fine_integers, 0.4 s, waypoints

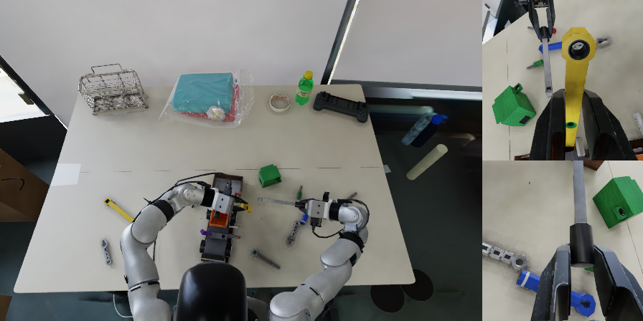R 330 -246 75, 40 72 -57, 89 -16 42, 18. L 316 -58 123, -7 -89 -44, -85 29 -43, 14. Camera -5 -37 995, 48 -2 -88, -3 -100 1
33029,-24574,7471,-18074,-18578,-13033,1779,31577,-5806,12261,10718,-20009,11850,1383

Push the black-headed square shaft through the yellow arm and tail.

33030,-24552,7466,-18063,-18582,-13032,0,32282,-4851,12194,11456,-19771,12090,0
